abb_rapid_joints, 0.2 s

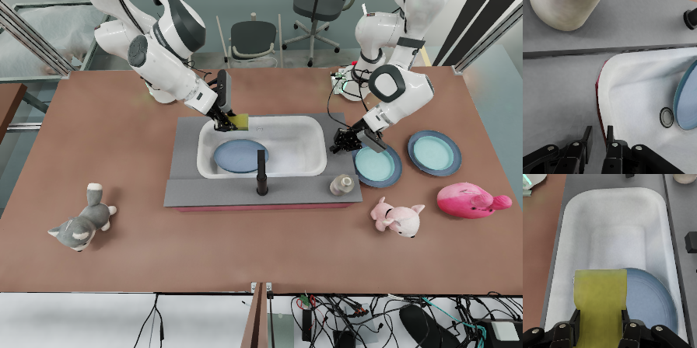R joints 16 -3 23 -123 35 131 -73, 400 -86 315, -6 48 -87, 100 5 -5, 44. L joints -11 -7 -9 -150 -69 149 50, 443 311 178, 19 -57 -80, -23 -82 53, 20. Camera 826 24 937, -34 -2 -94, 0 100 -2
T_ROB_R: MoveAbsJ [16.2,-2.8,23.5,-123.1,34.8,131.1,-72.9], vmax, fine, tool0;
T_ROB_R: g_MoveTo 43.7;
T_ROB_L: MoveAbsJ [-11.4,-6.7,-8.5,-150.1,-68.7,149.4,50.5], vmax, fine, tool0;
T_ROB_L: g_MoveTo 19.6;

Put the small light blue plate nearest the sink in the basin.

T_ROB_R: g_MoveTo 4.7;
T_ROB_L: MoveAbsJ [-8.0,-11.2,-6.0,-153.1,-61.6,145.4,45.3], vmax, fine, tool0;
T_ROB_L: g_MoveTo 19.1;
